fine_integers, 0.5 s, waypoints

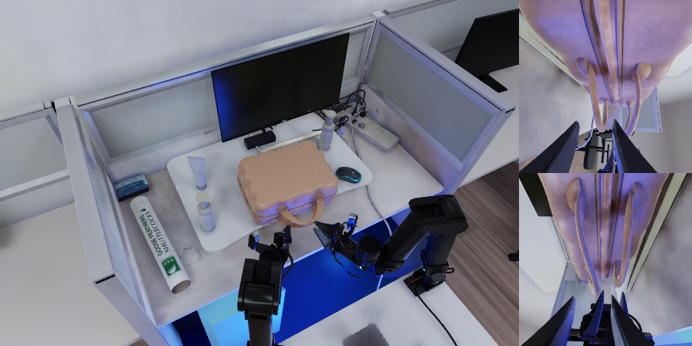R 262 -22 89, 92 38 -3, -3 0 -100, 37. L 303 60 57, 68 -72 -14, 10 -10 99, 36. Camera -192 401 1092, 57 -28 -77, -44 -90 0
26208,-2186,8929,-13899,9389,-8973,3718,30320,6003,5713,16154,6508,5620,3632

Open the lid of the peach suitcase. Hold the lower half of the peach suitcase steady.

26281,-2213,8911,-13802,9505,-9032,3675,30316,6004,5703,16152,6510,5626,3568
